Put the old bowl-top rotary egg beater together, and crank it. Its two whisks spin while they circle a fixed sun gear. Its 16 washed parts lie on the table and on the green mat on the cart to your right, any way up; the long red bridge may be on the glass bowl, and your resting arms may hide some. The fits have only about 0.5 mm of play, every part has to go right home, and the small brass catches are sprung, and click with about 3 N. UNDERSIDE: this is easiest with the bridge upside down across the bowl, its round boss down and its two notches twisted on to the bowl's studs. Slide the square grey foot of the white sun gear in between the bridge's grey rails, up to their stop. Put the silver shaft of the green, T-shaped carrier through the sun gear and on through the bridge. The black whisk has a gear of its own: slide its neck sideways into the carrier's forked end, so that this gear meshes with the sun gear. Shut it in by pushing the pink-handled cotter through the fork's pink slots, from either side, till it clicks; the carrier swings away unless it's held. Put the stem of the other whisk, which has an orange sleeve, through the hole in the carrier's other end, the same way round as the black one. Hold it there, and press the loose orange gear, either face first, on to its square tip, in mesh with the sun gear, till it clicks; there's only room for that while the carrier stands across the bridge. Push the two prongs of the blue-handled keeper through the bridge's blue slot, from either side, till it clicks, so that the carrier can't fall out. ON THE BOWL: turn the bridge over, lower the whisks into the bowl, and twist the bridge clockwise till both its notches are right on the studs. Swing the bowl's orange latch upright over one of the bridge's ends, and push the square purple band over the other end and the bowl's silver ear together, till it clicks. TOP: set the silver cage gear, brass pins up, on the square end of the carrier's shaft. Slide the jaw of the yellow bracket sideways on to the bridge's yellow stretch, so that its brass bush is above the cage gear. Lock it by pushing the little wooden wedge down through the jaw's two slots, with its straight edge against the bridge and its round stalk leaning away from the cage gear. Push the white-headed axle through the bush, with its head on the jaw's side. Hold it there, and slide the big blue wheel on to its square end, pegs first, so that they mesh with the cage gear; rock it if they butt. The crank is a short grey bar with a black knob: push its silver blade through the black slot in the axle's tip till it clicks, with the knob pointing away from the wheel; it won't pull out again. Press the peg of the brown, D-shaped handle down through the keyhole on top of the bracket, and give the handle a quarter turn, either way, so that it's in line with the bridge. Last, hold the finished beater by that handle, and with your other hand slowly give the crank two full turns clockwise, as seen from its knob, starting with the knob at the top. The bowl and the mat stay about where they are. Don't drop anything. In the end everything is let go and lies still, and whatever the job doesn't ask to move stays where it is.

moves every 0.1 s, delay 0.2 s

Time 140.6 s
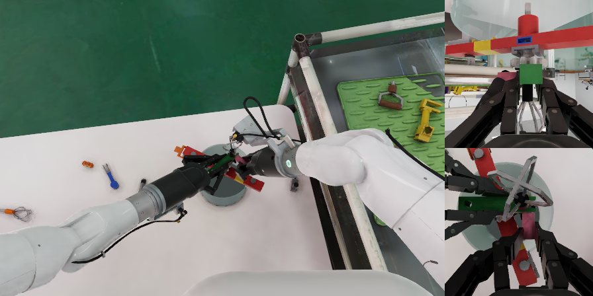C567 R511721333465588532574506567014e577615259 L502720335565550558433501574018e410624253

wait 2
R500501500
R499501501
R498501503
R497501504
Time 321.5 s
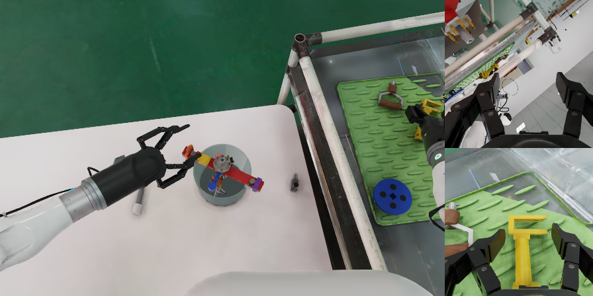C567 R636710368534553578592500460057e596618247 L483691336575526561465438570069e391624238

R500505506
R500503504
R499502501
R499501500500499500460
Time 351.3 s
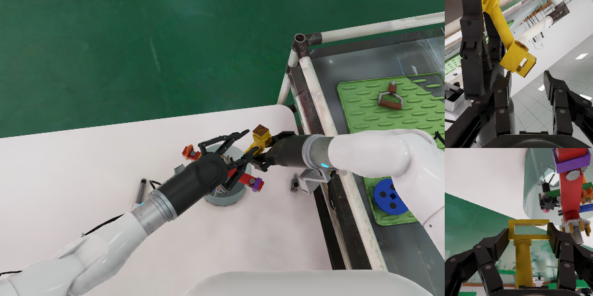C567 R519717339458584536431496428046e584614256 L515688334573517567455439565040e402643234

L498501500514503513500
L497501500514503513500
L498499500513503512500
L498499500514503512500e500507492
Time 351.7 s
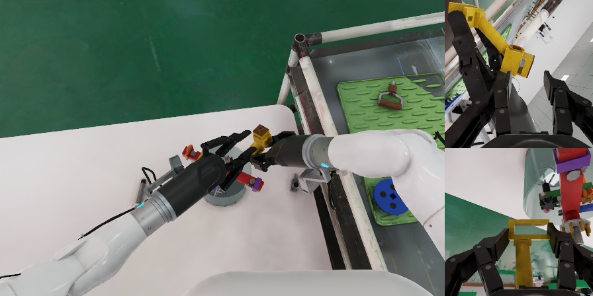C567 R519717339458584536431496428046e584614256 L514688334572517567469422554040e402645233

L498499499514503512500e500507491
L499501499514503513500
L499500500514503513500
L499499500514503512500
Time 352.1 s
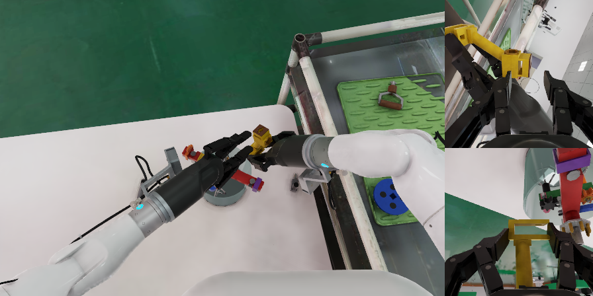C567 R519717339458584536431496428046e584614256 L514688334572517567487408537040e401646230

L499499499514503512500
L499499499514503512500
L500499500514503512500
L500499500514503513500
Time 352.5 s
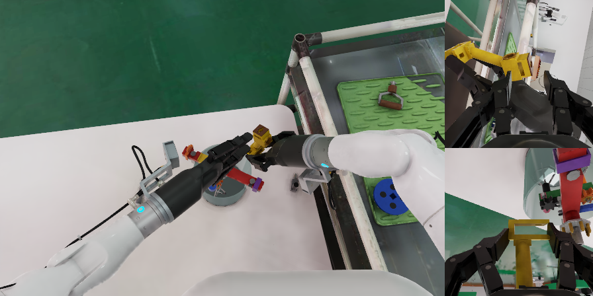C567 R519717339458584536431496428046e584614256 L513688333572517567506402518040e401648228

L500499500514503513500
L500499500514503512500
L499500500514503512500
L499499500514503512500
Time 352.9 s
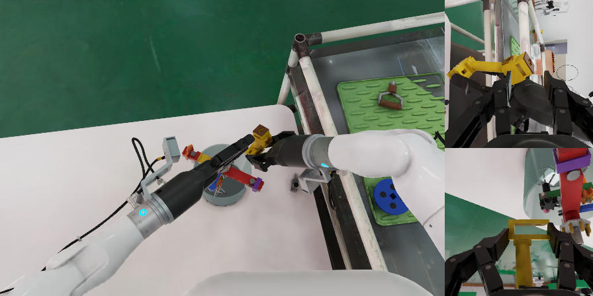C567 R519717339458584536431496428046e584614256 L513688333572517567525403497040e401649227

L499498501514503512500
L499499501514503513500
L500500501514503513500
L500499500514503512500
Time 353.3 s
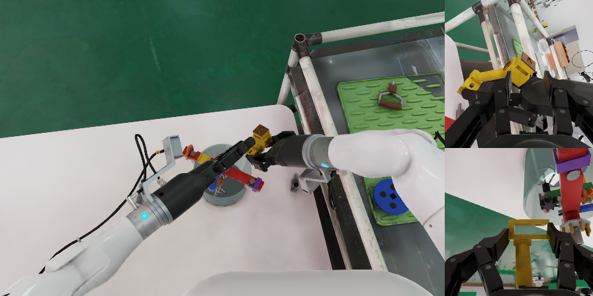C567 R519717339458584536431496428046e584614256 L512688333572517567544414474040e402650225

L500499500514503512500
L500499501514503512500
L500499501514503512500
L500499501514503513500
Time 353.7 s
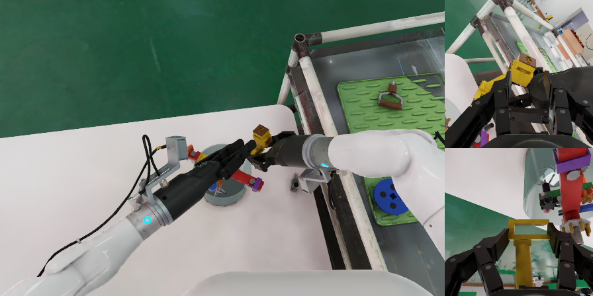C567 R519717339458584536431496428046e584614256 L513688333572517567556428458040e402651224

L500499502514503513500
L500498502515503512500
L500499501515503512500
L503501503509502507500
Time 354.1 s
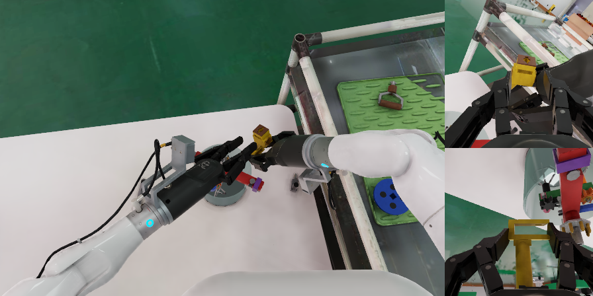C567 R519717339458584536431496428046e584614256 L513688333572517567565450442040e403652224

L506499506503500502500
L506499507
L506496508501500501500
L505497509
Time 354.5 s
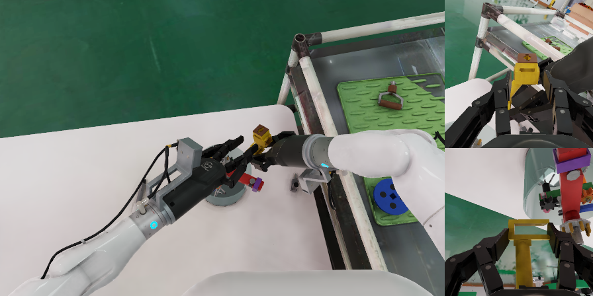C567 R519717339458584536431496428046e584614256 L514689333572517567567462437040e404653224

L506497508502500501500
L505499505
L502497504
L500495503
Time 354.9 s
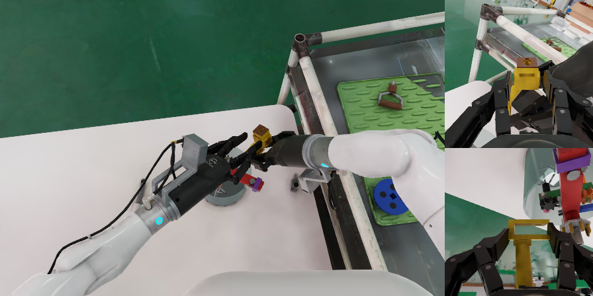C567 R519717339458584536431496428046e584614256 L516690336572517567568464436040e406653226

L500495503
L500496503
L500496503
L500496503
L500497502
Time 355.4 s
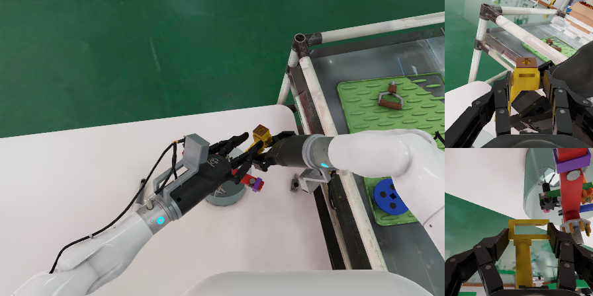C567 R519717339458584536431496428046e584614256 L516689336572517567568464436040e407653226

hold
hold
hold
L504501504
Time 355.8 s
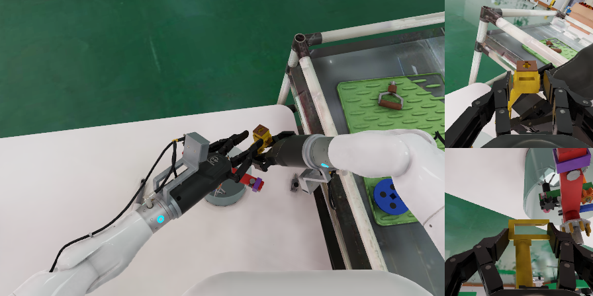C567 R519717339458584536431496428046e584614256 L516689336572517567568464436040e407653226

L508502507
L510502507
L507502502
L506502502499500501500
L506502503
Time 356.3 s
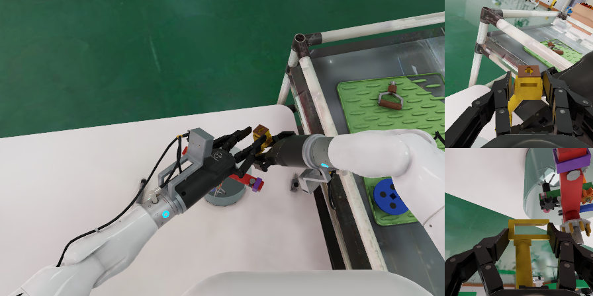C567 R519717339458584536431496428046e584614256 L518689339572517568568464436040e410654228

L507501503
L507502503
L506504504
L505502502
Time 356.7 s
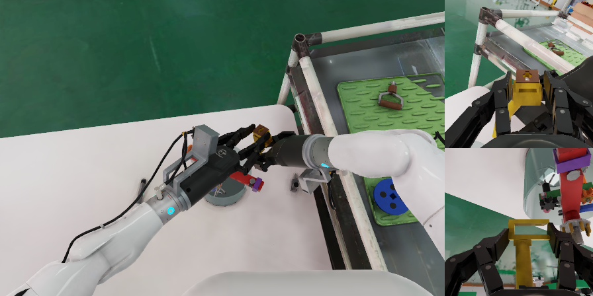C567 R519717339458584536431496428046e584614256 L520689341571518568569465437040e411653230

L503501499
L501501498
L501501498499500500460
L501501498499500500460
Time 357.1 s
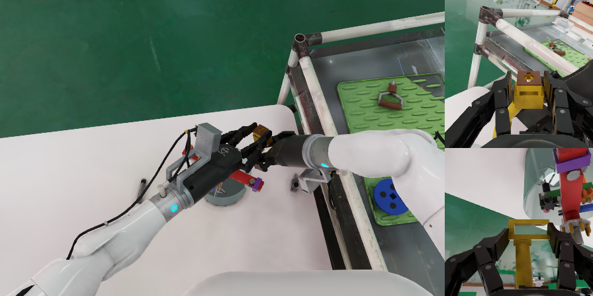C567 R519717339458584536431496428046e584614256 L522690342571518568569465437040e413654231

L501501499500500500472
L500501499500500500473
L500501499500500500473
hold
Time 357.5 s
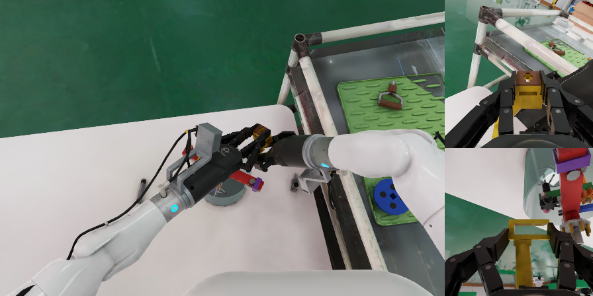C567 R519717339458584536431496428046e584614256 L522689342571518568569464437028e413654231

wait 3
R500500500500500499514
R500500500500500499513
R500499501501500500511
hold
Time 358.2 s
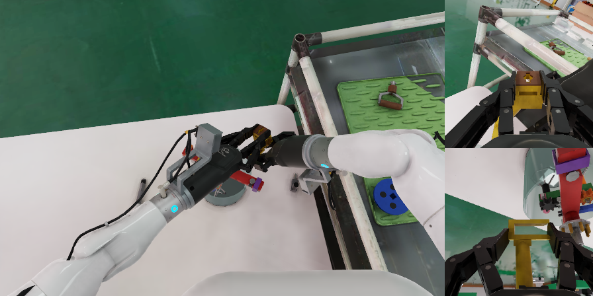C567 R519717339459584536430496428051e585614256 L522690342571518568569464437028e413654231

R500502498
R501502499
hold
R502495496
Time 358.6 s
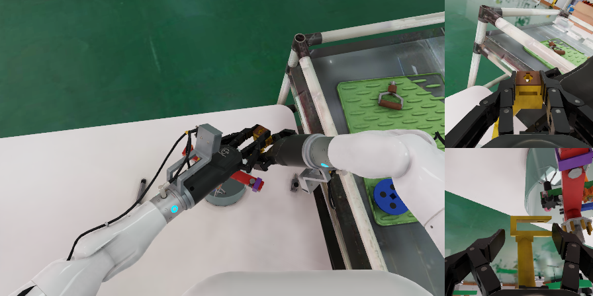C567 R519716340459583537430497428057e585614256 L522690342571518568569464437028e413654231

R505489494
R508485496
R510485496
R509486494
R510485495
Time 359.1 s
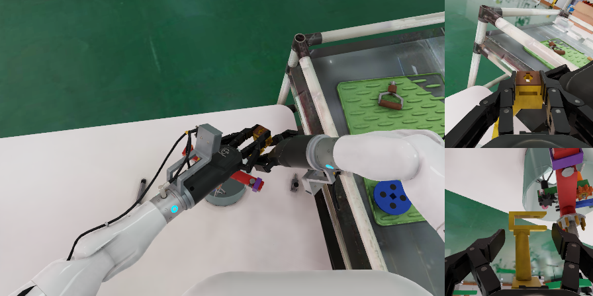C567 R520713337458583536430496428057e588611255 L522690342571518568569464437028e413654231

R507491497
R504496500
hold
hold
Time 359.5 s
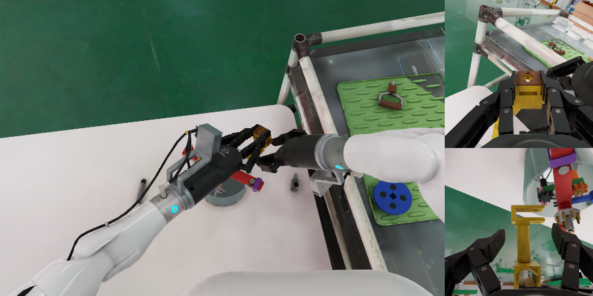C567 R523708336458583537430497428057e592609253 L522690342571518568569464437028e413653231

hold
R500497500503493497512 L498500512496503506490
R500495499507487494512 L496499523492505512490
R499494500508485494509 L488491533494503516490
R499494500508484494500 L488494529494502518490
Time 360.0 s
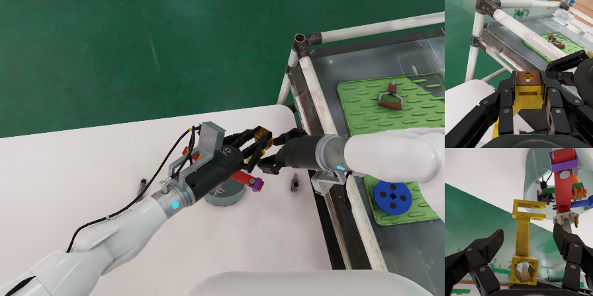C567 R523708335459584536436501424064e592608253 L522691343572525564569464437028e412646238

R500495500508486494500 L487498522495500519490
R500495500508486494500 L486495521498497519490
R500496500509485494500 L485504516504493514490
R500496501508485494500 L486509513509491511490
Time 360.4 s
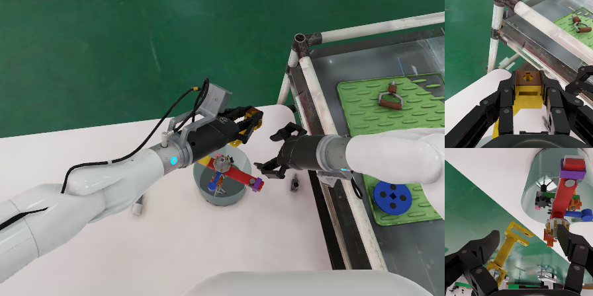C567 R523707334458583536455516412069e593608253 L517690354564547561576476439028e412618257

R500497500508485494500 L484518506512491505490
R499499499508485494500 L485515503516492500490
R499500499508485494500 L484517494517492497490
R500501499508485494500 L481517490517492496490
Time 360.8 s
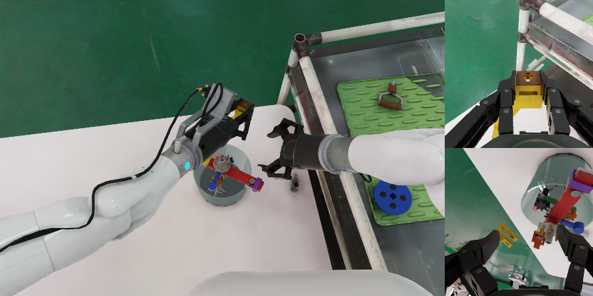C567 R523706335458583537478531407069e594608252 L512692359551544574584494446028e416627254

R500501500508485494500 L484520483515493495490
R500502499508486494500 L484526477514493496490
R499502499508486494500 L485531472510495498490e523540440
R499502499509485493500 L483537466507497500490e509522459
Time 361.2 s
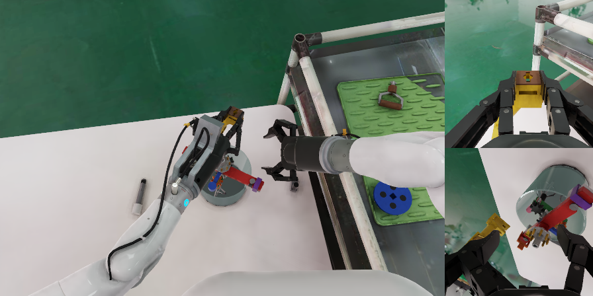C567 R524706334457582537503543410069e595609251 L506696357545524586589498454028e420657231

R499503500509485493500 L487535469505499502490e501513473
R499504499508485494500 L497519477504501502490e499506485
R500506499508485494500 L505505489502502503490
R500506500508486494500 L500497500
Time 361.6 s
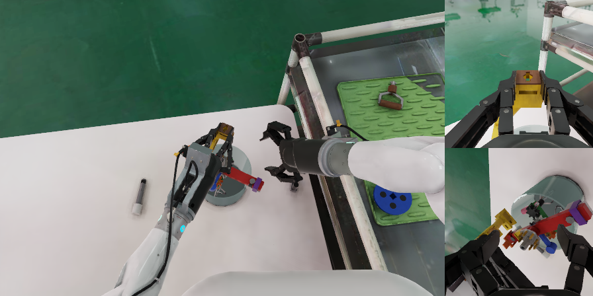C567 R523707333457582538528552419069e596610250 L501705349541517589591499458028e424665219

R500506499508486494500 L500499501
R499506500508486494500 L501501499
R499507500508486494500
R500508499509485493500e500512496
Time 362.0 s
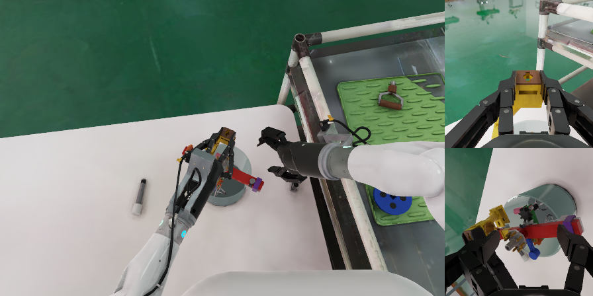C567 R524710333456581538549557435069e596612250 L501705348542516589591501458028e424665217

R500509499509485493500e500513496 Le497497505
R499511498508485494500 Le496497506
R500511498508486494500 L498497502
R499511499508487494500 L498496503
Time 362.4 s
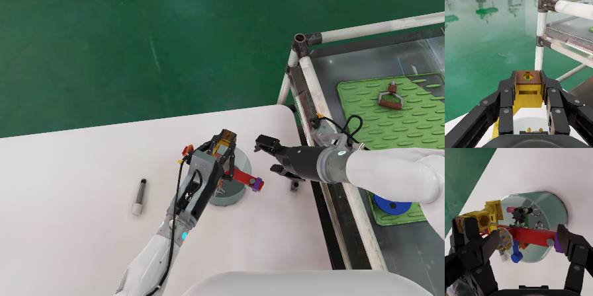C567 R524714332455581539570558459069e596616248 L502706347542517589590500457028e424665218

R498511499508486494500 L499498502
R499512499508485493500
R498512500508487494500
R496510500507489496500
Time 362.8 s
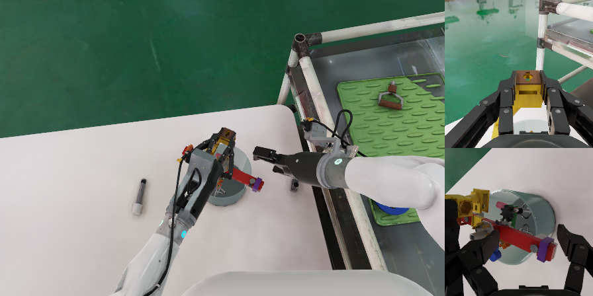C567 R525718332455581539581555479069e596619247 L502705348542517589591500458028e423665219

R498509499505491496500
R498507500504493497500
R497506501505493497500
R498507500504493497500 Le497497506
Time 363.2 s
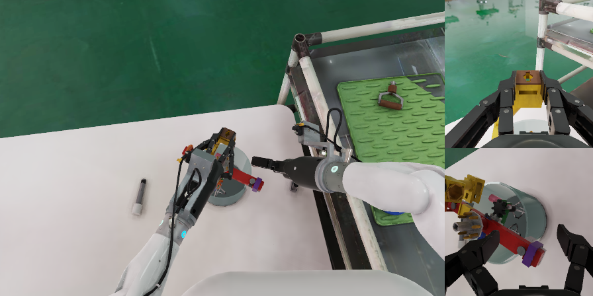C567 R524722332455580539587550497069e595622246 L502705348542517589591500458028e423664219

R498507500504493497500 Le497496506
R497504500502496499500
R497502499
R497499501 L501502499
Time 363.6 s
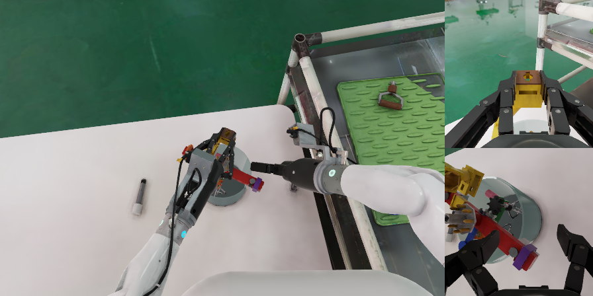C567 R524725332455580539589546509069e595624246 L502705348542517589591500458028e423664220

R498500500 L501502499
R498500500
hold
hold
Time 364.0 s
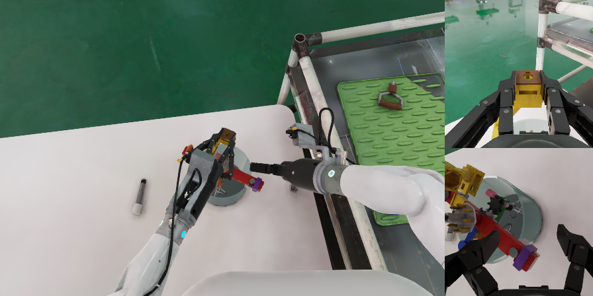C567 R524725332454580539588546509069e594624246 L502705348542517589590501457028e423664220

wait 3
L499500498
L498500496
L497500495
L496503494
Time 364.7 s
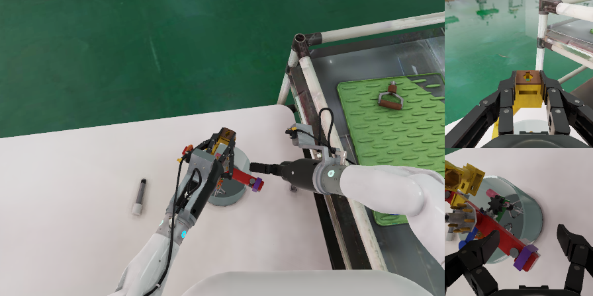C567 R524725332454580539588546509069e594624246 L502704348542516589591500457028e422664220

L496503495
L497503496e494498501
L498502496e494497502
L499501497
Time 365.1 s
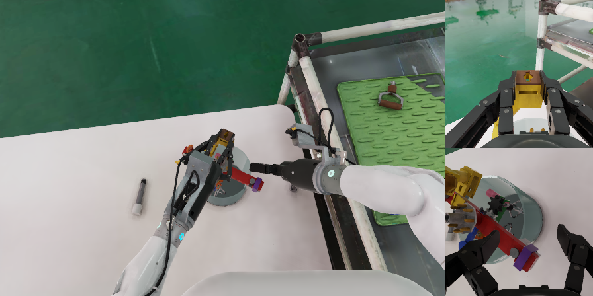C567 R524725332454580539588546509069e594624246 L501704346542516589590500457028e421663220

L499498499
L499500498
L498500495
L497501493
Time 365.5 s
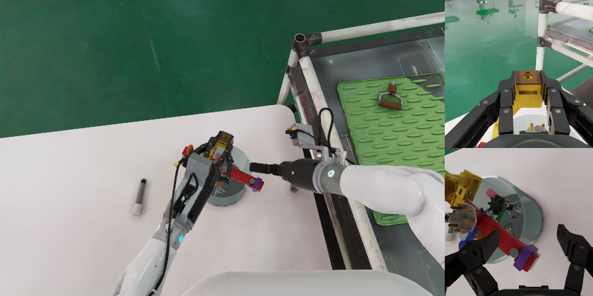C567 R524725332454580539588546509069e594624246 L500705345542517589591500458028e420663220

L497503493
L500500500
L500500500
hold
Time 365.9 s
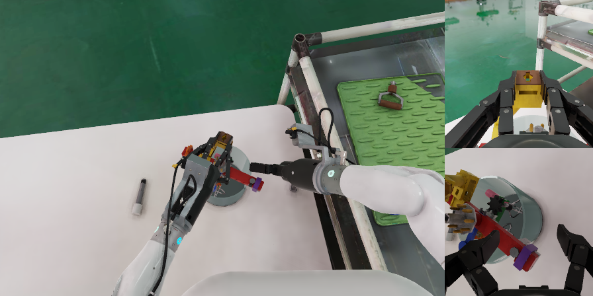C567 R524725332454580539588546509069e594624246 L500704344542516589590501457028e419663219

hold
hold
hold
L501501501
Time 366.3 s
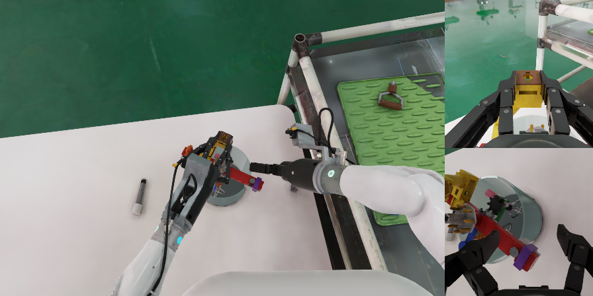C567 R524725332454580539588546509069e594624246 L500703344542516589591501457028e419663219

L502501504
L502503504
L502502503
L503502502499500500490
L503502502
L503499502
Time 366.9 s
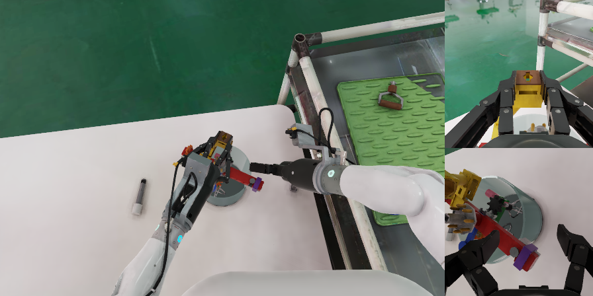C567 R524725332454580539588546509069e594624246 L500705345542517589591500458028e420663220

L502498501
L501498501
L501498501
L501498501
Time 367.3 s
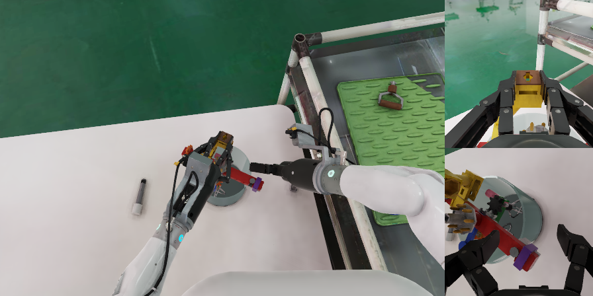C567 R524725332454580539588546509069e594624246 L500706346541518589591500458028e420663220

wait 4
L501499500
L501498500
hold
hold
L498500499
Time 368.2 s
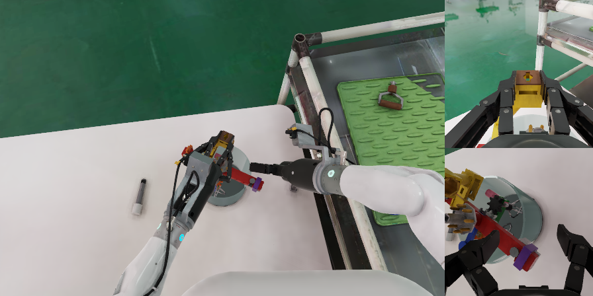C567 R524725332454580539588546509069e594624246 L501705346542518589591500458028e420663220

L498500498
L497501498
L496503498
L496503497
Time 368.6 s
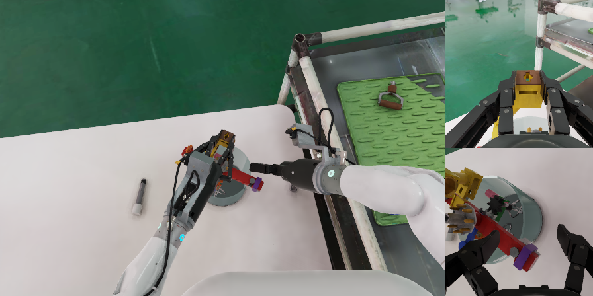C567 R524725332454580539588546509069e594624246 L501704346542517589590500457028e420663220

L497503496e495498501
L495503494e493497500
L495502493
L500500500
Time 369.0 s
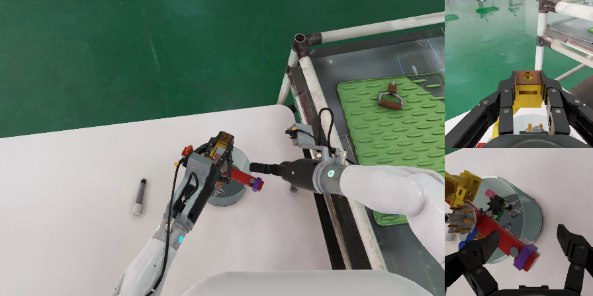C567 R524725332454580539588546509069e594624246 L500705345542518589591499458028e419663220

L500500500
hold
hold
L497502500
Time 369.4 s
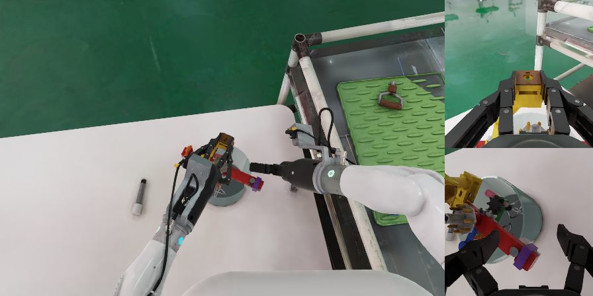C567 R524725332454580539588546509069e594624246 L501704344542518589590500457028e419662220

L497502500
L498501500
hold
hold
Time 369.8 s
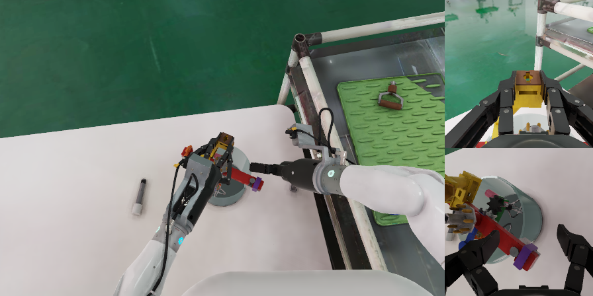C567 R524725332454580539588546509069e594624246 L500704344542518589591500458028e418662220

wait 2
L500502501
L500502502499500500490
L501503503498500501490
L503501504
